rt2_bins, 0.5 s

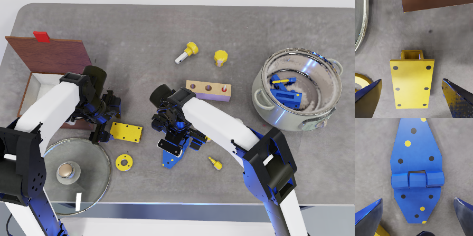R 318 -7 38, 1 1 -100, 46 89 1, 81. L 342 190 51, -4 -26 -97, 98 -18 0, 69. Camera 2 1 882, 41 0 -91, 1 -100 1

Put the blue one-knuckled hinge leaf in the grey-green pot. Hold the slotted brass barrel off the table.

0 128 128 117 128 128 128 18 128 125 118 128 128 128 53
